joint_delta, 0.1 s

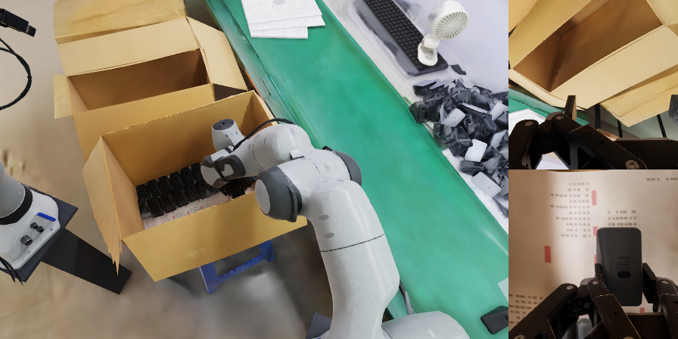R joints 40 73 12 -77 -15 132 13, 387 -10 -207, -20 -19 -96, -70 71 1, 38. L joints 2 -63 9 -161 5 126 7, 350 533 397, 49 1 -87, 0 100 1, 87. Camera -73 -268 962, 44 18 -88, 39 -92 0

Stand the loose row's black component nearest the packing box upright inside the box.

R505515496520497496499462
